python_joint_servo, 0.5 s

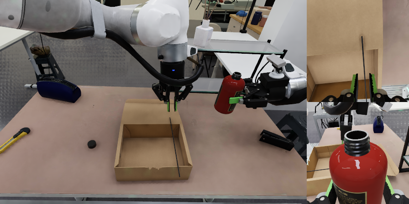R joints 38 -24 -49 -147 64 107 -125, 422 -262 220, 9 97 -23, 100 -9 -1, 70. L joints -45 13 -1 -96 -11 106 -39, 393 -64 179, -17 -9 -98, -1 -100 9, 21. Camera -54 20 554, 78 -3 -62, 0 -100 4
right.servo_j([0.666, -0.412, -0.861, -2.562, 1.108, 1.872, -2.188])
right.gripper.move(0.070)
left.servo_j([-0.791, 0.225, -0.019, -1.673, -0.185, 1.851, -0.687])
left.gripper.move(0.021)

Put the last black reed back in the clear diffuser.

right.gripper.move(0.029)
left.servo_j([-0.780, 0.378, -0.035, -1.564, -0.274, 1.683, -0.735])
left.gripper.move(0.020)
